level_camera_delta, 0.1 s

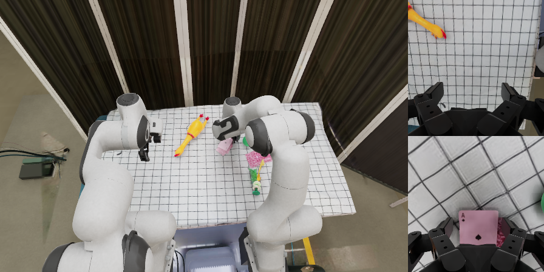R 132 1194 753, 0 100 -1, 86 -1 -50, 72. L -242 912 517, 0 100 0, 3 0 -100, 85. Camera 1210, 0 84 54, 100 0 0

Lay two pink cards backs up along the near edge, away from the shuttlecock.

R500500498500501500501
